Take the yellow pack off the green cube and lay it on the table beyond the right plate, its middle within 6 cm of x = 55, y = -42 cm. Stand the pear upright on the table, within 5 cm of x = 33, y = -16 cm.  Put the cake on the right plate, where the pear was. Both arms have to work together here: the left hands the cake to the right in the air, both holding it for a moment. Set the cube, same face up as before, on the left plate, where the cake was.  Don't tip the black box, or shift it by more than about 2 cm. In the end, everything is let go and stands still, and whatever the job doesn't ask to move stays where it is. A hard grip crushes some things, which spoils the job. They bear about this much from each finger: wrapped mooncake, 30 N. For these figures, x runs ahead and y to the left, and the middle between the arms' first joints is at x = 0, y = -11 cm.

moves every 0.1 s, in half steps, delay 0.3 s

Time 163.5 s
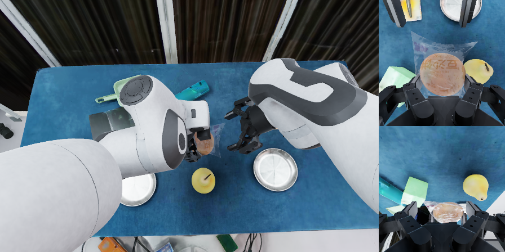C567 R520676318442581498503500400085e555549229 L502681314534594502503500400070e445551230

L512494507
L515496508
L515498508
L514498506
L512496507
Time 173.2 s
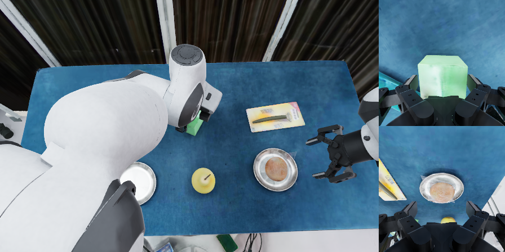C567 R579683301446584498503500400085e567549227 L494701341500600500456500410085e458567255

hold
hold
L500498500500500500460
L500498500500500500460
L500498500500500500460
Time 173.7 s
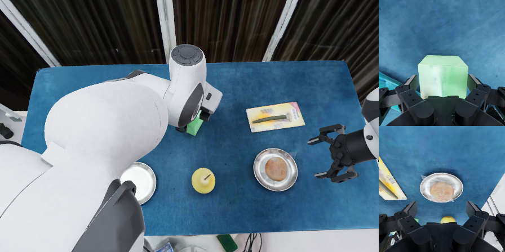C567 R579683301446584498503500400085e567549227 L494701341500600500456500410085e458567255

L499498499500500500460
L499480499501500501460
L499462496501500501460
L485442473500498500460
L471440448500498500460
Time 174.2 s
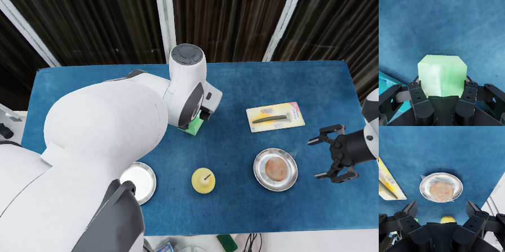C567 R579683300446584498503499400085e567549226 L494701341500600500456500410058e458566254

L461464432
L464486432
L468500437
L479498463
L474494464
